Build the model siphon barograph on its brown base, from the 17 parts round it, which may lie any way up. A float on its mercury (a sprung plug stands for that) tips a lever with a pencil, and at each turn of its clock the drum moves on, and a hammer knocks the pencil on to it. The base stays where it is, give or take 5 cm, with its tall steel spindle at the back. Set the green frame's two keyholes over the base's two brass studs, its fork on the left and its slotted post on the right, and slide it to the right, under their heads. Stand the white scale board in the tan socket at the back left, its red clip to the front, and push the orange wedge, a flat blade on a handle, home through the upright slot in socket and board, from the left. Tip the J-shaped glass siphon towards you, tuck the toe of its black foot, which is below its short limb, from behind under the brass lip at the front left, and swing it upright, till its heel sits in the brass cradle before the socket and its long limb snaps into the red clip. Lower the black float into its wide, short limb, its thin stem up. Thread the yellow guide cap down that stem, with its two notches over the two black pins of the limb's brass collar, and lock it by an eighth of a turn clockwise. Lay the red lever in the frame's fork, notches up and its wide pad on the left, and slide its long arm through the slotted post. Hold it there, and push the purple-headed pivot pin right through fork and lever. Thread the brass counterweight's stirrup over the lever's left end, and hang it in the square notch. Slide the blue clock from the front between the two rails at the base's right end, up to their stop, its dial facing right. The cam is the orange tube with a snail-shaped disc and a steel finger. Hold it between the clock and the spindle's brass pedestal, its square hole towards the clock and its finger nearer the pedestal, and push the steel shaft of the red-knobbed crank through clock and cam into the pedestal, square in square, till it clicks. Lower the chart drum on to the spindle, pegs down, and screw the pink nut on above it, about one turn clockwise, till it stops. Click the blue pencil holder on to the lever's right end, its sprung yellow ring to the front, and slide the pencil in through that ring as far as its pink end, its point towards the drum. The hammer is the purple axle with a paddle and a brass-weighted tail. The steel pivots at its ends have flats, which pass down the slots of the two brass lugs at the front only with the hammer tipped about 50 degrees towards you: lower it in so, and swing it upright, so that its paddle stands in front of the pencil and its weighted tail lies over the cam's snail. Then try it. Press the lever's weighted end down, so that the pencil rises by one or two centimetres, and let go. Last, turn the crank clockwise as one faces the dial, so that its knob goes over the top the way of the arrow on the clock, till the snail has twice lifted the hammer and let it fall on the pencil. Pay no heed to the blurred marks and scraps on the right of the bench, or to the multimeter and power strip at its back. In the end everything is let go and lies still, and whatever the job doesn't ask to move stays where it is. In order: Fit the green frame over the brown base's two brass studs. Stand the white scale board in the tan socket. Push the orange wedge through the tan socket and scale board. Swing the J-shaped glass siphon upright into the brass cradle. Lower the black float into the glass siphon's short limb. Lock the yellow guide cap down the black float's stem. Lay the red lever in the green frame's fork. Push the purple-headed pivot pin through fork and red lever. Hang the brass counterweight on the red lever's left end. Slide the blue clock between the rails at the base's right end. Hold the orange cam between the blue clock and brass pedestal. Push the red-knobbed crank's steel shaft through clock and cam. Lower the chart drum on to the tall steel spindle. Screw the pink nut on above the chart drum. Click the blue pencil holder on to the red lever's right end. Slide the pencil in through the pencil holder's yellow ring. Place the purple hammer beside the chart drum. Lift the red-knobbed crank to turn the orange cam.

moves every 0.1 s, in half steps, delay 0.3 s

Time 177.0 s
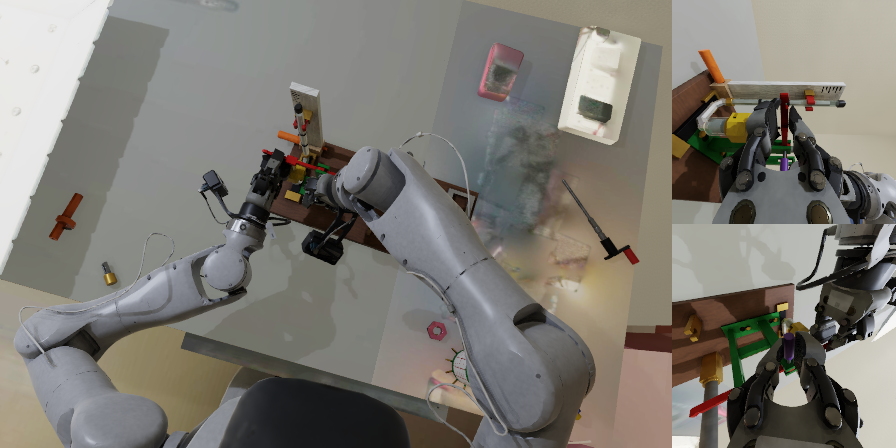C578 R488713307454588514417452529013e555630234 L472713331534502594501400502010e379704238

R503502503
hold
hold
hold
